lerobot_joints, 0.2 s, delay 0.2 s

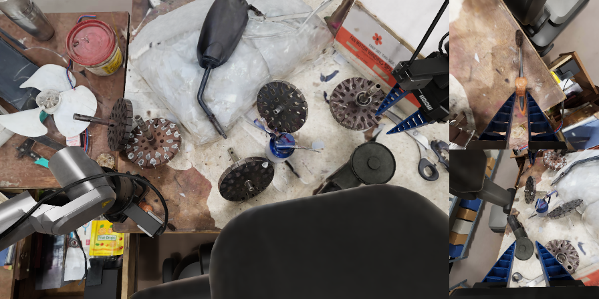R joints -80 -98 85 -91 43 -85 3, 268 -317 248, -29 50 -82, 96 10 -28, 41. L joints -41 71 -69 -119 -114 -64 -11, 218 238 17, -12 -11 -99, -67 75 0, 20. Camera 148 28 863, 19 -4 -98, -18 -98 0
{"right_j1.pos": -79.5, "right_j2.pos": -97.8, "right_j3.pos": 85.2, "right_j4.pos": -90.6, "right_j5.pos": 42.6, "right_j6.pos": -84.9, "right_j7.pos": 3.3, "right_grip.pos": 41, "left_j1.pos": -40.9, "left_j2.pos": 71.0, "left_j3.pos": -68.8, "left_j4.pos": -119.5, "left_j5.pos": -113.5, "left_j6.pos": -63.7, "left_j7.pos": -10.8, "left_grip.pos": 20}

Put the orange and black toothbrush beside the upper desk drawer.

{"right_j1.pos": -79.5, "right_j2.pos": -97.8, "right_j3.pos": 85.2, "right_j4.pos": -90.6, "right_j5.pos": 42.6, "right_j6.pos": -84.9, "right_j7.pos": 3.3, "right_grip.pos": 42, "left_j1.pos": -40.7, "left_j2.pos": 70.8, "left_j3.pos": -69.0, "left_j4.pos": -119.5, "left_j5.pos": -113.8, "left_j6.pos": -63.6, "left_j7.pos": -10.9, "left_grip.pos": 49}
